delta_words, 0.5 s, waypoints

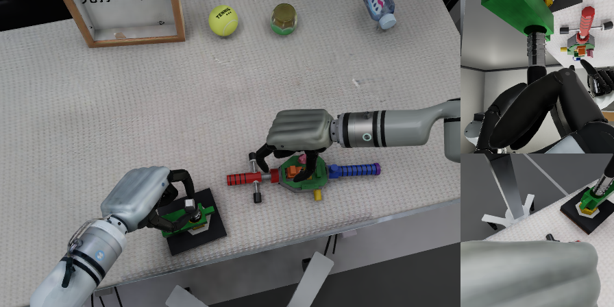R 99 686 196, -21 70 -68, -95 3 32, 47, tips -19 91 117, -33 130 136, -29 87 77, -41 86 60, -60 81 54. L -63 629 123, 85 50 -14, 16 0 99, 23, tips 16 95 110, 41 114 137, 36 84 80, 49 85 63, 64 81 53. Camera 770, 0 95 32, 100 0 0

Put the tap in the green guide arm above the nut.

R right 0 open 6t500500500i500500500 L down 11 near 1 cw 1 close 23t500500500l500500500
